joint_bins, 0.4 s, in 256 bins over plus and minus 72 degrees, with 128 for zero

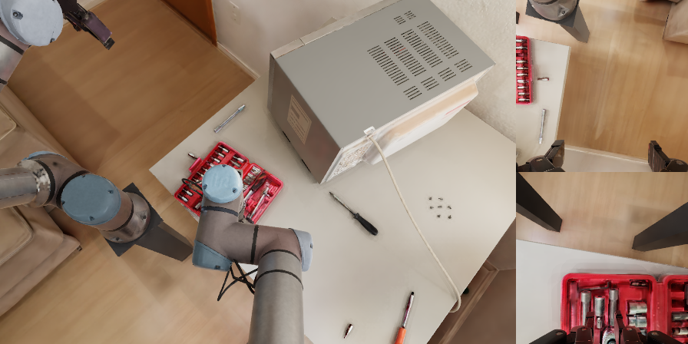R joints 130 -86 127 -131 -90 30, 236 72 62, 0 0 -100, -20 98 0, 23. L joints 110 -120 107 -87 -91 8, 250 533 374, 18 4 -98, -22 97 0, 88. Camera 160 -116 928, 24 26 -93, 74 -67 0

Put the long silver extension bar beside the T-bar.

133 152 98 131 125 136 93 128 128 128 128 128 128 254
